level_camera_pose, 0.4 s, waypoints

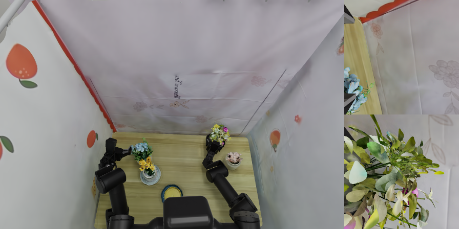R 321 1248 515, 41 22 89, 91 0 -42, 89. L -288 1082 403, 20 56 80, 97 1 -26, 107. Camera 1329, 1 87 49, 100 -1 0
R580812379541522589591500458089 L428771351520556580597501474107

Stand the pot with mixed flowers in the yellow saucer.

R556813370499523597600500501048
